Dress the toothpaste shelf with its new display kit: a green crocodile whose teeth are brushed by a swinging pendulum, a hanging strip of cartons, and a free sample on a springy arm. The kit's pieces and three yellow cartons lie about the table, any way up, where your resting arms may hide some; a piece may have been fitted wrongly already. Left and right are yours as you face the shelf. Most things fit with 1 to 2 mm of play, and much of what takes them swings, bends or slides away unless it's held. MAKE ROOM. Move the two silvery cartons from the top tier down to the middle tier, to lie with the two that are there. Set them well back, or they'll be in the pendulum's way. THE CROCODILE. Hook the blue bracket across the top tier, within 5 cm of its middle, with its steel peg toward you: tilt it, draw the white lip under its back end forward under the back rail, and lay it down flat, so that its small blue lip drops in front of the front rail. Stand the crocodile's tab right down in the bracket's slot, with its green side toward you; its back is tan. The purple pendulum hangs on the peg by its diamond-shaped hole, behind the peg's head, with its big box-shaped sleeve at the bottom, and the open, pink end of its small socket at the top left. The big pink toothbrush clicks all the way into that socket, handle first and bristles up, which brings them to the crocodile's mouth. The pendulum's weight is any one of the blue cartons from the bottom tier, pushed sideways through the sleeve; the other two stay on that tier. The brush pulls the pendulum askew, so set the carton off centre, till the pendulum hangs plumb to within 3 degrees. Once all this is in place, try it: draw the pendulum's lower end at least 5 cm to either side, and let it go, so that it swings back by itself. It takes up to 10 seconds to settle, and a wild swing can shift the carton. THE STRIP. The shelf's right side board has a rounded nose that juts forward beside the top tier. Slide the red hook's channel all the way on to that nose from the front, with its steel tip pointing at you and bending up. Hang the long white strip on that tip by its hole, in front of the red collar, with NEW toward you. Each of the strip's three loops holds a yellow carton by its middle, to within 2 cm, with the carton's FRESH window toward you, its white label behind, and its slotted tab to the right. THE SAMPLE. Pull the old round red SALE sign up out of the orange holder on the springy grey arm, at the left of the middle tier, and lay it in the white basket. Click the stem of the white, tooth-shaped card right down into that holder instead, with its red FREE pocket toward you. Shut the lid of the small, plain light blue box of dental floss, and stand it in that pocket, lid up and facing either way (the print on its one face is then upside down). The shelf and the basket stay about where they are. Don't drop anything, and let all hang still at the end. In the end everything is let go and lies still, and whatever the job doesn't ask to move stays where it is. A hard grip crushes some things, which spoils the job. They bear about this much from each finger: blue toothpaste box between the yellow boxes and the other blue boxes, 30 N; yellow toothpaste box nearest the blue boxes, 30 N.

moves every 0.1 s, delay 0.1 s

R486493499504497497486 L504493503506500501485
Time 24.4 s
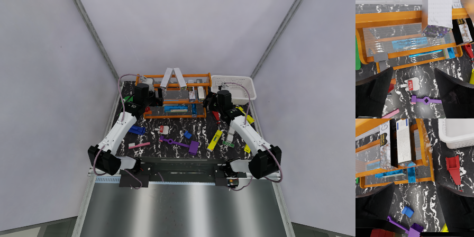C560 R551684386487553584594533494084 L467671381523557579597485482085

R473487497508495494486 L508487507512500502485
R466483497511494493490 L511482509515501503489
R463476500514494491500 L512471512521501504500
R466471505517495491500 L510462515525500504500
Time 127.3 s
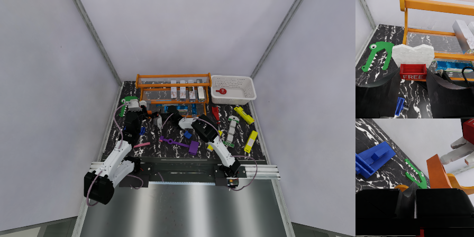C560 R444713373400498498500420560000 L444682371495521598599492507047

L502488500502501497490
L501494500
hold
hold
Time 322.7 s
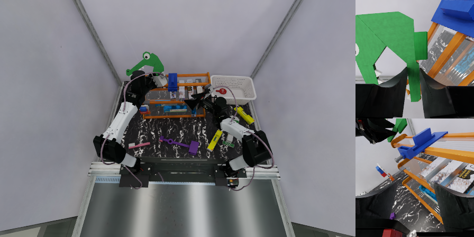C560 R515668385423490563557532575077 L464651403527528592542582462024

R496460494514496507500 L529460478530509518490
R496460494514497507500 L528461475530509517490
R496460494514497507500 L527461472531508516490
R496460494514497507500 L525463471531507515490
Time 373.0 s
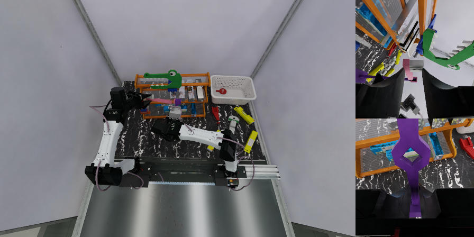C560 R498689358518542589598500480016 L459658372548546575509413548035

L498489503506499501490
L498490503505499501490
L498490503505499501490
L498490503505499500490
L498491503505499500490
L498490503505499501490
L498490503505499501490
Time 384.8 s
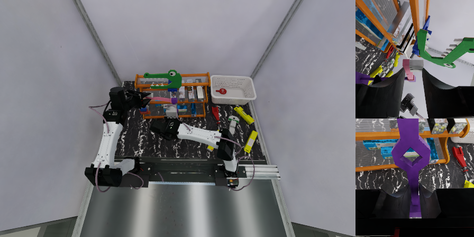C560 R498689360520541589598484486016 L459655373546543578509411544035

R494500499501503510490 L517497499
R493500500501504512490 L517497499
R491499500501504514490 L518497498
R491499500501503512490 L521498497
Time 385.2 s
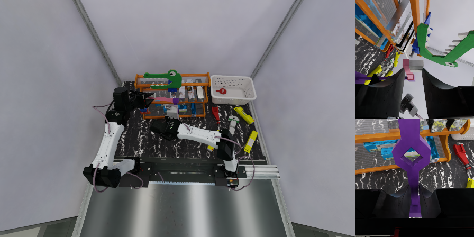C560 R499690360521542589598489482016 L463655372545543578509411544035

R491499499501503512490 L523498496501501499490
R488503496499499508490 L523496493501504497490
R485507493497496504490 L522493491501507496490
R483511491496494501490 L522490489501509494490
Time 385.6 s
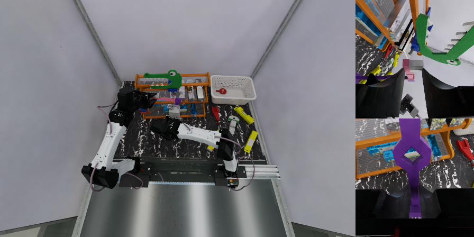C560 R498690360521542588598497479016 L467655371545543579510410543035

R481514488494492500490 L525487487502511493490
R479517487494491499490 L528485485502513492490
R477521485493490498490 L531482484503514492490
R478520485493491498490 L530483484503514492490
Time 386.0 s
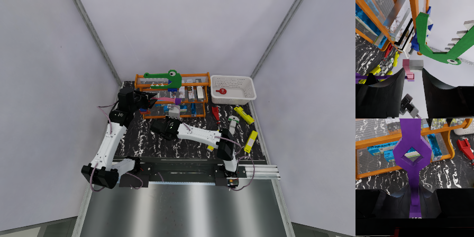C560 R498690360520542588598497479016 L468655371546543578510410543035

R480520486493491497490 L527483485503513492490
R488514492494494499490 L516485492503507494490
R491510495495496500490 L512487495503505495490
R493508497496497501490 L508489497503503496490
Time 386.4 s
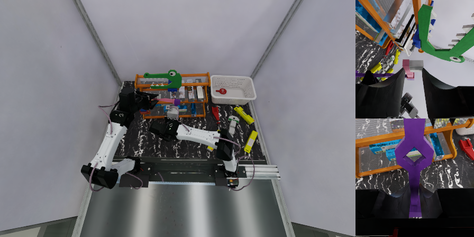C560 R496691359519542589598497480017 L470655370548543577511411544035

R495506498497498502490 L506491498502502496490
R496504499497499502490 L504492499502501497490
R497502501498500503490 L502494501502500497490
R499499502499500503490 L500496502502499498490
R500497503499501504490 L498497503501498499490
R501496504500502505490 L496499504501497499490
R501496504500501505490 L496499504501497499490
R500496503500501505490 L496499504501497499490
R500496502500501504490 L497499503
R500496502500501504490 L497499503
R500496502500501504490 L498499503
R500496502500501504490 L497499503
R500496502500501504490 L498499503
R500496502500501504490 L497499503
R500496502499500504490 L498499503
R500496501499500503490 L497499503
R499496501499500503490 L497499503
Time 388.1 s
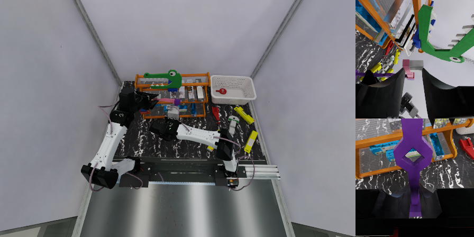C560 R496691359520542589598498479016 L469655370547543577510411544035

R499496500 L497499503
R499496500 L498499503
R499496500 L498499503
R499496500 L498499503
R499496499 L498499503
R499496499 L498499503
R499497499 L498499503
R499496499 L498499503
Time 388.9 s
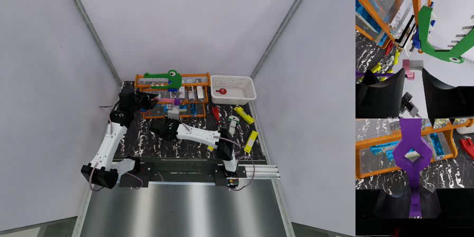C560 R496691360519542589598499479016 L469655370547543577510411544035

R499497499 L498499503
R500496499 L498499503
R500496499 L498499503
R500497499 L499499502
R500497499 L499499502
R500497499 L499499502
R494500495499497501490 L506498497501503498490
R489503491497494500490 L515496492501508497490
R486506489496493499490 L520495488500511495490
R484509488495492498490 L525493485500514494490
R481512486495490497490 L529493482500516493490
R478514484494489496490 L533492479500518493490
R479514484494489496490 L533492479500518493490
R479514484494489495490 L533492480500518493490
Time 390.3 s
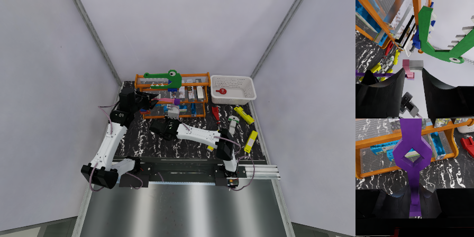C560 R496691360519543588598499479016 L469655370547543577510411544035

R485510489496492497490 L525493485500514494490
R489506492497495498490 L519494488500511495490
R492504495498496499490 L514495491501508496490
R493504495498496499490 L513495492501507496490
R495503496499497500490 L510496494501506497490
R496501497499498500490 L507496496501504498490
R497500498 L505497498501503498490
R499499499500499501490 L503497499501501499490
R500498500500500501490 L500498501501500499490
R502496501501501501490 L498498502501499500490
R502496501 L497498503
R501496500 L498498502
R501496500 L499498502
R501496499 L499498502
R501496499 L499498502
R501496499 L499498502
R501496499 L499498502
R501496499 L499498502
R501496500 L499498502
R501497500 L500498501
R501497500 L500498501
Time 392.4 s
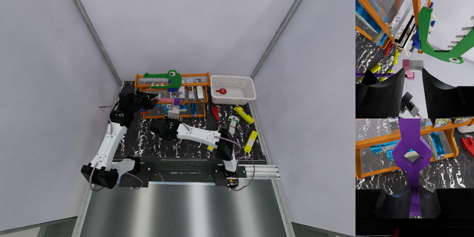C560 R496691360519543588598499479016 L469655370547543577510411544035

R501497500
R501497500 L500498501
R502497500 L500499501
R501497500
R501497500
R501498500
R501498501
R501498501
R501498501
R501498500
R501498500
R501498500
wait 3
L499500501500499500518
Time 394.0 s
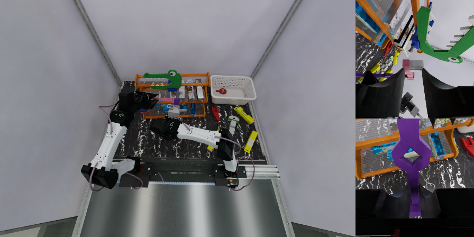C560 R496690360519543588598500479016 L469655371547542577509410543035

L499501501500499500518
L499501501500499500517
L499506499
L499509497496499502500
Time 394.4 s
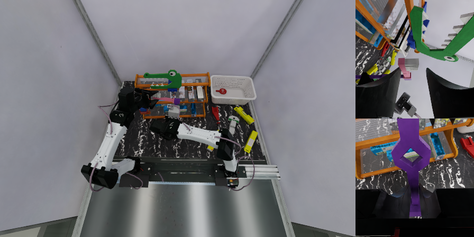C560 R497690360519543588598500479016 L469653371548539579508409540052

L499509497496499502500
L498509497496499502500
L498509497496499502500
L497509498496499502500
L492506485495499502500
L486503473494499503500
L486499465496500504516
